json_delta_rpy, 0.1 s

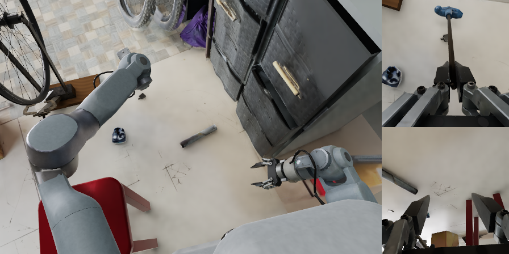R 256 -183 242, 16 52 -84, -96 29 -1, 59. L 715 167 253, 38 7 -92, 34 -94 7, 8. Camera 114 81 1194, 37 -8 -93, -21 -98 0

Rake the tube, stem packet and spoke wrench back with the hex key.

{"left": {"position": {"x": -0.2, "y": 1.2, "z": -6.2}, "rotation": {"roll": -0.2, "pitch": 0.8, "yaw": 0.1}, "grip": 0.00}}
